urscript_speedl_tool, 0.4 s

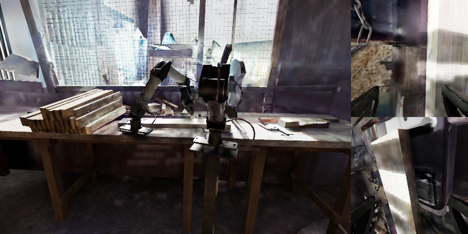R 254 270 946, 16 74 66, -18 68 -72, 90. L 122 299 1188, 34 89 -30, 0 -32 -95, 75. Camera 356, 0 27 96, 100 0 0

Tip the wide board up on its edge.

speedl(in_tool([0.000, 0.000, 0.000, 0.00, 0.00, 0.00]), a=5) # right
rq_move(0) # right
speedl(in_tool([0.000, 0.001, 0.001, 0.00, 0.00, 0.00]), a=5) # left
rq_move(40) # left
